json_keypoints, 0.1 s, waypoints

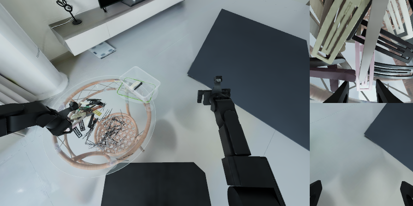R 605 -275 56, 83 -10 -54, -3 -99 14, 99. L 418 412 19, 1 -1 -100, -61 -79 0, 33. Base. Camera 224 25 582, 51 -2 -86, -1 -100 2
{"right": {"points": [504.7, -263.3, 121.7, 606.3, -216.3, 48.1, 603.0, -334.3, 64.7]}, "left": {"points": [416.9, 412.7, 139.3, 402.2, 390.7, 19.3, 434.6, 432.4, 19.3]}, "base": [0.0, 0.0, 0.000]}

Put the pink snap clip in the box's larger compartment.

{"right": {"points": [504.6, -263.2, 122.1, 606.3, -216.1, 48.7, 603.1, -334.1, 65.4]}, "left": {"points": [416.4, 412.1, 137.7, 401.9, 390.5, 17.6, 434.2, 432.9, 17.9]}}
